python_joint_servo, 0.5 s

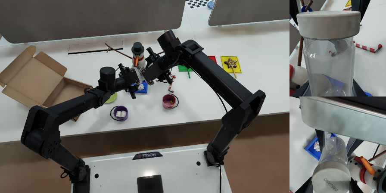R joints 30 97 99 -58 -16 -95, 357 -55 234, 31 51 -80, 68 47 56, 43. L joints -31 94 56 18 26 44, 379 -9 173, 48 -81 -33, -82 -28 -50, 44. Camera -101 5 824, 49 -3 -87, -11 -99 -2
right.servo_j([0.518, 1.688, 1.735, -1.017, -0.284, -1.663])
right.gripper.move(0.043)
left.servo_j([-0.542, 1.643, 0.982, 0.311, 0.454, 0.765])
left.gripper.move(0.044)

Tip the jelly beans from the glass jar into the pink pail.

right.servo_j([0.532, 1.704, 1.722, -0.987, -0.274, -1.647])
right.gripper.move(0.000)
left.servo_j([-0.542, 1.643, 0.978, 0.315, 0.454, 0.766])
left.gripper.move(0.000)
